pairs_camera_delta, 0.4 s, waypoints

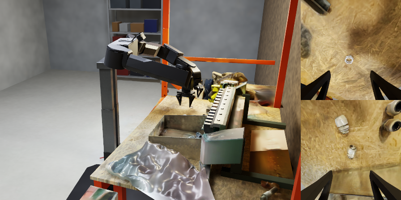R 225 29 1850, -2 95 31, 88 16 -44, 63. L 318 -26 2097, -1 94 35, -93 12 -35, 68. Base. Camera 797, 0 -94 -34

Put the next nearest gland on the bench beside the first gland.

done
